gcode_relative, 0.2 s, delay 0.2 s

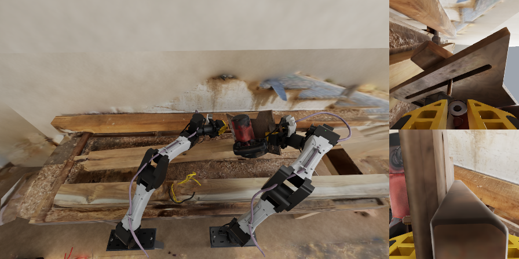R 371 -415 304, 72 59 -37, 60 -80 -9, 32. L 487 -234 212, 26 -96 -12, 9 -10 99, 17. Camera -61 -54 871, 63 -1 -78, -3 -100 0

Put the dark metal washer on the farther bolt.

T1 G91 G1 X0.0 Y0.0 Z0.0 A0.0 B0.0 C0.0 S0.0
T2 G91 G1 X-0.3 Y-3.4 Z-2.9 A-0.7 B-0.3 C0.5 S0.0
